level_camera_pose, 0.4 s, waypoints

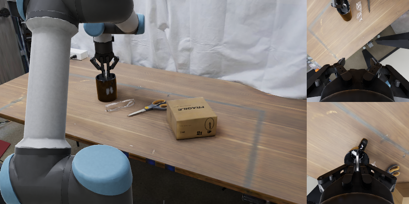R -213 497 1165, 0 100 0, 99 0 12, 7. L -428 301 952, 1 100 1, 43 1 -90, 85. Camera 620, 0 48 88, 100 0 0
R447624541500600500599500512007 L393575488501600501543501410085

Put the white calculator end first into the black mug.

R447631541500600500599500512000
